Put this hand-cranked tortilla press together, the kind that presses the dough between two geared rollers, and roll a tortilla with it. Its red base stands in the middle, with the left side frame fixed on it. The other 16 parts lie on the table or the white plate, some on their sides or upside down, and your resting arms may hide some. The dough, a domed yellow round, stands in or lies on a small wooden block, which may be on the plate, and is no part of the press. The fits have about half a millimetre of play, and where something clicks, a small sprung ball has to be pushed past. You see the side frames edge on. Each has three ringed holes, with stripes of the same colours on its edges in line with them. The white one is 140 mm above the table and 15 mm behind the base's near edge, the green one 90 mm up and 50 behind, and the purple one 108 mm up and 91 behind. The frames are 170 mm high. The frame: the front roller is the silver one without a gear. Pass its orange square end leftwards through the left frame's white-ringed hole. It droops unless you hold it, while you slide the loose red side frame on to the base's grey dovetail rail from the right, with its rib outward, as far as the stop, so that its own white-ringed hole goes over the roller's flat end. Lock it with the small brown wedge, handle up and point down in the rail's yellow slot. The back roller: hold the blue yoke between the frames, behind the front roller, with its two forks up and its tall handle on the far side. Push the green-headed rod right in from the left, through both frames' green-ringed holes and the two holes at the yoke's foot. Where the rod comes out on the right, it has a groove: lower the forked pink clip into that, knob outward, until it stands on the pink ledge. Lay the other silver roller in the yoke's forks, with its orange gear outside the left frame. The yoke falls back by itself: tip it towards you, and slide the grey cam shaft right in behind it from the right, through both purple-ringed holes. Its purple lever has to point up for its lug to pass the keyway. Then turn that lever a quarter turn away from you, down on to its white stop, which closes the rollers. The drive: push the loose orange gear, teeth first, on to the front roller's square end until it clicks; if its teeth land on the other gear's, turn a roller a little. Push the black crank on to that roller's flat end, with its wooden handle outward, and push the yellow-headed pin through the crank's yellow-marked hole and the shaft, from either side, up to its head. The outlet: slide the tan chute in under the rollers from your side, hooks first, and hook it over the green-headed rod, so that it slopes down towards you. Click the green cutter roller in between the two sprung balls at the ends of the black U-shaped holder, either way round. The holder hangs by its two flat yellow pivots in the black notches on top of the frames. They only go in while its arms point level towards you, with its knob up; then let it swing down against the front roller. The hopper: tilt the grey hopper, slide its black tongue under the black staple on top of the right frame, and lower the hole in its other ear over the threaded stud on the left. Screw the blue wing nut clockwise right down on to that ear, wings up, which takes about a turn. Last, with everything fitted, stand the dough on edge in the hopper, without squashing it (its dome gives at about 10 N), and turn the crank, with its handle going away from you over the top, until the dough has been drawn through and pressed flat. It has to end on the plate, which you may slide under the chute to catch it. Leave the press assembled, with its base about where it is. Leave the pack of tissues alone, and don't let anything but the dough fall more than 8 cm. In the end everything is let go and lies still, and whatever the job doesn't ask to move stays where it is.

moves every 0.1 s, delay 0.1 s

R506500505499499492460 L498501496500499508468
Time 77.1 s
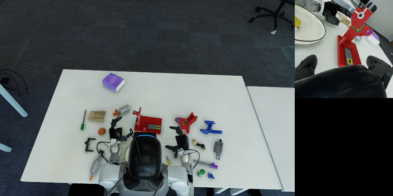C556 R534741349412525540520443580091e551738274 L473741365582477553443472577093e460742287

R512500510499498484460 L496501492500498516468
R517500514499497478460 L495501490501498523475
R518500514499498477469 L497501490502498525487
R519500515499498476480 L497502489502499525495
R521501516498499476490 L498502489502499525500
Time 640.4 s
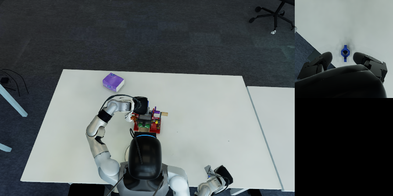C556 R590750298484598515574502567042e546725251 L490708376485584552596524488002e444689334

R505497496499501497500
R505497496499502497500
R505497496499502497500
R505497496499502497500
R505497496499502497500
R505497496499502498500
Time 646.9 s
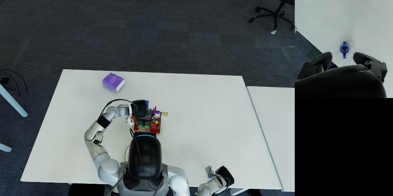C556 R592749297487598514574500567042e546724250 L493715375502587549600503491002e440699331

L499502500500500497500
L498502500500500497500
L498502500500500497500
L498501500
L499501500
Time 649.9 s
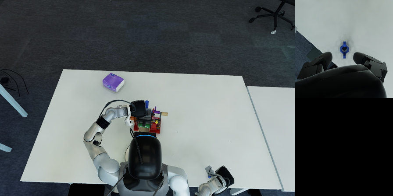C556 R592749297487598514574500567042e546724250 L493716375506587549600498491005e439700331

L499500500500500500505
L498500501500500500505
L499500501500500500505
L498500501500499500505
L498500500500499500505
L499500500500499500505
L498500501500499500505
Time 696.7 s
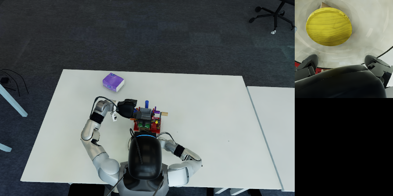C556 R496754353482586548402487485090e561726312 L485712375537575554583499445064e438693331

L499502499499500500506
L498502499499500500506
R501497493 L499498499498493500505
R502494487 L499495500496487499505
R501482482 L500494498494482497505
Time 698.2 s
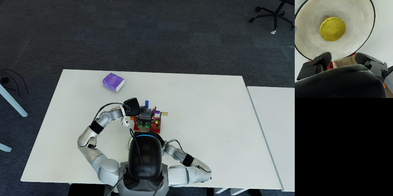C556 R504741344460580545412453504045e570724297 L485711375499585552598492516065e433701326

R515479506498507525500 L499500500494477498505
R517479508498507526500 L497500500495477498505
R518480509497507526500 L497501501495477499505
R520479509497507525500 L496501502496476499505
R521479510497506525500 L496501501495476500505
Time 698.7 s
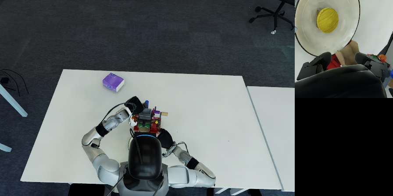C556 R512735347440566546434427517045e572721291 L486711375486590541588492547065e438704329

R522478512496506525500 L496500501496476500505
R523477513496507525500e500500494 L496501502496476500505
R525476514495507524500e500500495 L496502502496476500505
R526475516496507524500 L496502502496476500505
R529474519495507524500 L494505502497479500505
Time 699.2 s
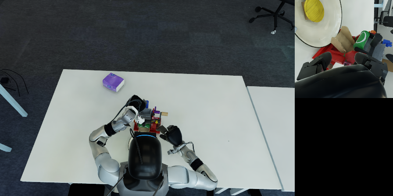C556 R523728352427548548463412530045e573720289 L486711375476594526567497574065e444705333

R531474520494507524500 L495508502498483500505
R521479514497505517500 L496506502499489501505
R520481514498505514500 L497503502501495502505
R519483515498505513500 L497500501502498502505
R521483516497505513500 L497499501502499502505
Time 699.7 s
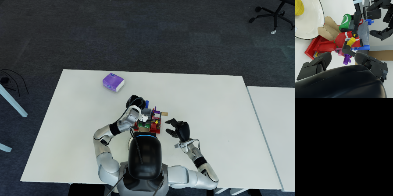C556 R533722359421534551487409540045e574719290 L486713375473594519556499583065e448706334

R517485513498504511500 L497499501502499501505
R512488512498503509500 L498499500502499501505
R509490513498503508500 L498499500502499501505
R507491512498503507500 L498499500502499502505
R505493510498503506500 L498500501502500502505
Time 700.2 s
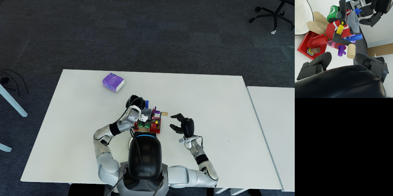C556 R538719364420528552499411546045e574719292 L486713375473594519555499583065e448706334

R504494509498503506500 L498500501502500502505
R504494510498503506500 L498499501502500501505
R504494510498503506500 L498500500501500501505
R504494508499502505500 L498500500501500501505
R502495505500502503500 L498500500501500501505
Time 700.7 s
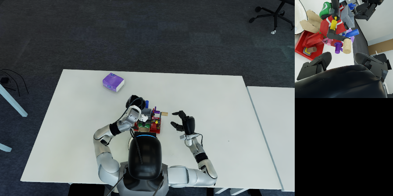C556 R540719367420527553505414551045e574719294 L486713375473594519555499583065e448706334

R501495503 L498500500501500501505
R500495502 L498500500501499501505
R499493501502500502500 L499499501501499501505
R499493501502500502500 L499499501502499501505
R499493501503500502500 L499499501501500501505
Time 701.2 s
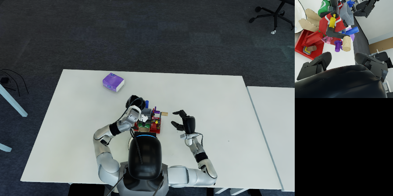C556 R540719368420527554506415552045e574719294 L486713375472594519555499583065e448706334

R499493501503500502500 L499499500501500501505
R499493501503500502500 L499500500501500501505
R499494501502500502500 L499500500501500500505
R499494501502501502500 L499500500501500500505
R499494501502501502500 L499499501501499500505
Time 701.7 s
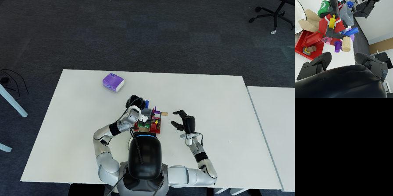C556 R540719368420527553506415552045e574719294 L486713375472594520556499583065e448706334

R499494501503501502500 L500499501501499500505
R499494500503500502500 L499499501501499500505
R500494500503500502500 L499499501501499500505
R500494501503500501500 L499499501501499501505
R500494501 L499499501501500501505
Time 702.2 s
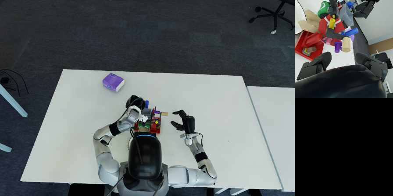C556 R540719368420527553506415552045e573719294 L486713375472594519555499583065e448706334

R500494501 L499499501501499501505
R500494501 L500499500501500500505
R500494501 L500499500501499500505
R500494501 L498499501501499500505
R500494501 L496499501500499500505
R500494501 L497499501500499501505
R500495500 L498500501500499500505
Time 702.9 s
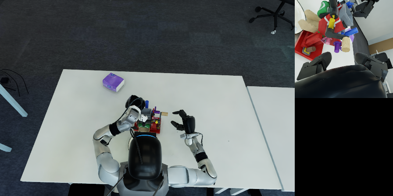C556 R540718368420526553506414551045e573719294 L485713375472594519555499584065e448706334

R500496500 L499501501500500500460
R499497500 L500500500500500500460
R499498500 L500500500500500500460
R499498500 L499501500500499500460
R499498500 L500500500500499500470
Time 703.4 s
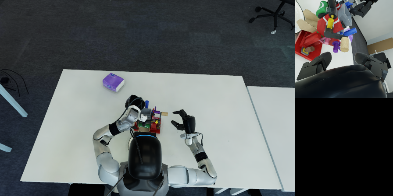C556 R540718368420525554507414551045e573719294 L485713375472594519555499584020e448706334

R499498500 L500500500500500500484
R499498500 L499500500501500501484
L500500500501500501484
L499501500501507501490
L499501500501514501490
L500501500500519501490
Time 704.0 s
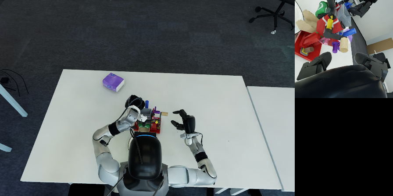C556 R540718368420525554507414550045e573719294 L485713375473594522561498580019e446706333

L500501500499520501490
L500501500499520500490
L499501500500520500490
L500501500500520500490
L499501500500520500490
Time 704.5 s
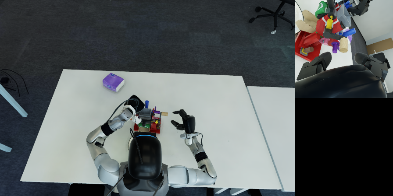C556 R540717368420525554507414550045e573719294 L485713375482594530583499555019e440704330

L499501500499520500490
L499501499499521500490
L499501500499520500490
L500500499499521500490
L500501500499520500490
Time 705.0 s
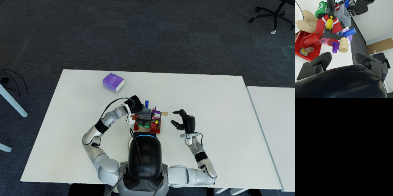C556 R540717368420525554507414550045e573719294 L485713375490593534595499530019e437702329

L500501499499521500490
L499501500499520500490
L499501499499521499490
L499501500499520499490
L499502500499520501490
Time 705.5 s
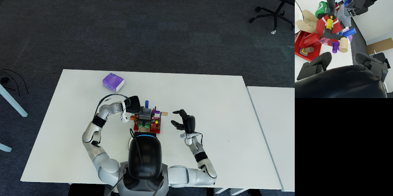C556 R540717368420525554507414550045e573719294 L485713376503594535600499496019e438698331

L499502500499513501490
L498502500499505500490
hold
hold
hold
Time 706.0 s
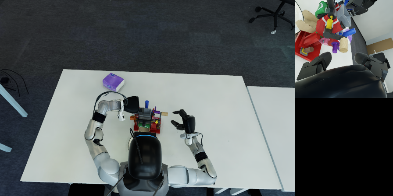C556 R540717368420525554507414550045e573719294 L485714376506594534599498488019e440696332

L499501501500499500515
L499500501500500500515
L499500501500500500512
L499500500499500500507
L500499499500500500506
L501499499500500500505
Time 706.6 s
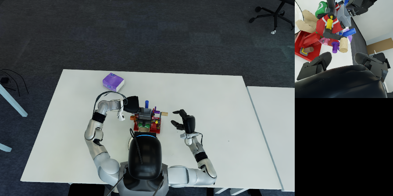C556 R540717368420525554507414550045e573719294 L484714376505594534599499488023e440696332

L501499499500500500505
L501496499499500499505
L501492499499500499505
L501490499499501499537
L501491499499501499537
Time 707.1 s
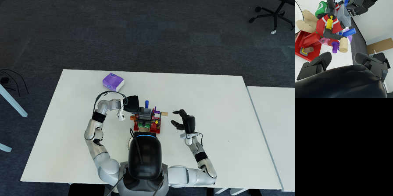C556 R540717368420525554507414550045e573719294 L484712376505594535599499489030e440695332

L501495499495494497530
L502497498492487494520
L502497498489483491514
L503496498489482490510
L503495499489481489508
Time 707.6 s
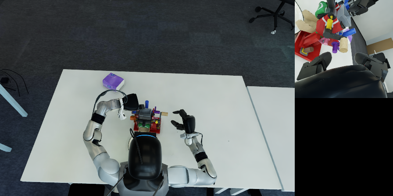C556 R540717368420525554507414550045e573719294 L483712376505597525599493508055e438697331

L503495499489481490506
L503493499490481489506
L503494499490481490505
L502495500489480490505
L502495500489480490505
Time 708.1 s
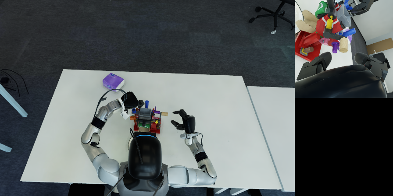C556 R540717368420525554507414550045e573719294 L484711376511599512591485539056e436700329

L501495500489480490505
L501496499490480490505
L501496500490481490505
L501497500490481491505
L501497500489481491505
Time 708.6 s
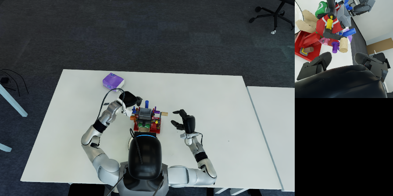C556 R540717368420525554507414550045e573719294 L484710376522598501573483566056e436702328

L500498500489480491505
L500498500490479491505
L500498500490480491505
L499498501491480492505
L499499502491480492505
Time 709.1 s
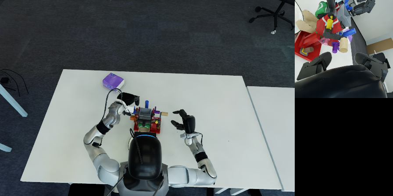C556 R540717368420525554507414550045e573719294 L485710375536593492548489587056e439703330

L499501502491479493505
L499502501490479493505
L499504501492482494505
L499506501493485495505
L499505501497491498505
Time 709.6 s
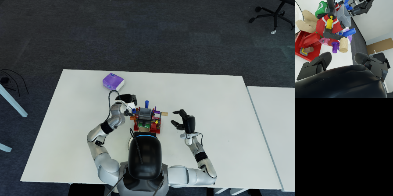C556 R540717368420525554507414550045e573719294 L485712375548587490521500598056e442703332

L499502502500496500505
L500499502502499501505
L500499501502500501505
L500499501502500501505
L500499501502500501505
L500499502502499501505
L500499502502499501505
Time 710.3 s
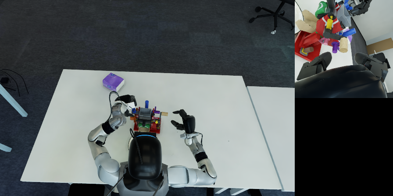C556 R540717368420525554507414550045e573719294 L485712375549586491518501598056e442703332

L500499501501500501505
L500499501501500501505
L500499501501500501505
L499499501501499501505
L497499501501498501505
L497499501501498501505
L498499501501499501505
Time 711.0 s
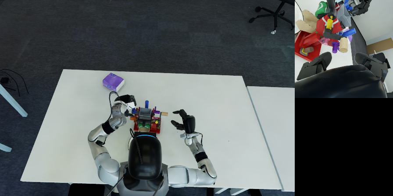C556 R540717368420525554507414550045e573719294 L484712375549587492516501599056e442703332

L500499501501499501460
L500499501501500501460
L500499501501500501460
L500499501501500501467
L500499501501500501467
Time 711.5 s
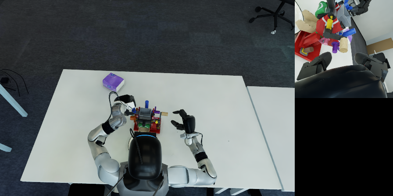C556 R540717368420525554507414550045e573719294 L484712375549587492515501599036e442703332

L500499501501500501467
L501499501501508501490
L502500501501515501490
L502500500501521500490
L503500500501522500490
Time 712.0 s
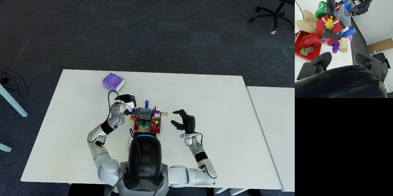C556 R540717368420525554507414550045e573719294 L484712376546587485531500595036e441704331

L503500499500523499490
L503500499500523499490
L503499499500523499490
L503500499500523499490
L502500499499523499490
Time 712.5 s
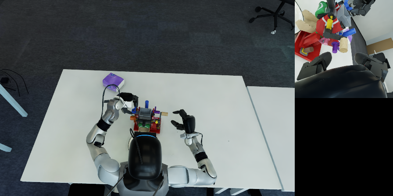C556 R540717368420525554507414550045e573719294 L484712376540587472557500582036e441704331

L502499498499523499490
L502499498499523499490
L502499498500523499490
L502500498500523499490
L501500498500523499490
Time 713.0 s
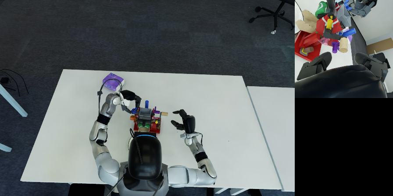C556 R540717368420525554507414550045e573719294 L484712376527587459582501557036e445701334

L501500497499516499490
L501499497500509498490
L501499497500503499490
L501499498
L501499498
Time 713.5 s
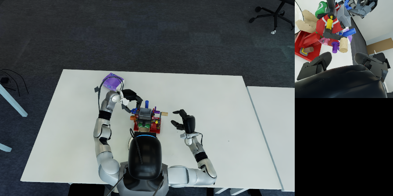C556 R540717368420525554507414550045e573719294 L484713376525587457587500550036e449699336

L501499498
L501499498
L501499498
L501499498
L501499498
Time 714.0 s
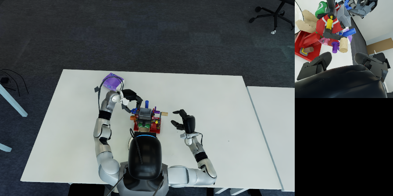C556 R540717368420525554507414550045e573719294 L484713376525587457587500550036e449698336

L501499498
L501498498
L501498499
L501499499
hold
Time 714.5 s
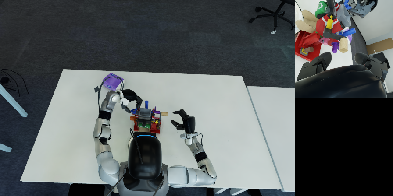C556 R540717368420525554507414550045e573719294 L484712376524587457587500549036e449698336

hold
hold
hold
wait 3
L501499500500501499516
L501499500500501499516
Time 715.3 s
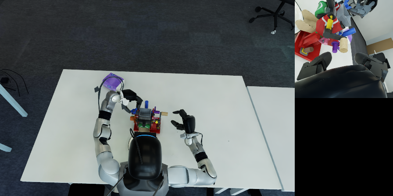C556 R540717368420525554507414550045e573719294 L484712376524587456587500549036e449698336

L501499500500500499512
L501499501501499500508
L500499502501499500507
L499500502500499500506
L499501502500499500506
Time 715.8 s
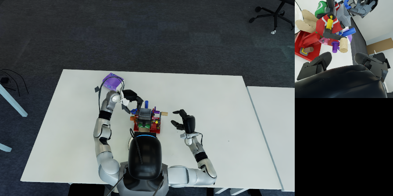C556 R540717368420525554507414550045e573719294 L484712375524586456588500547041e449698336

L499493503500499500505
L498485505501499500505
L495483504501499495496
L492486503502499490500
L485494496502499483500
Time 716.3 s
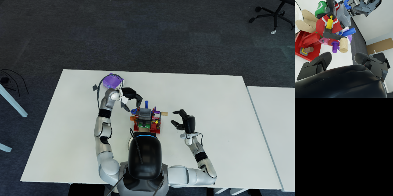C556 R540717368420525554507414550045e573719294 L483708376529585456588494547041e447698335

L477500491502498479500
L474501486502497477500
L474495484503497476500
L473491483502495477500
L473491483501494477500
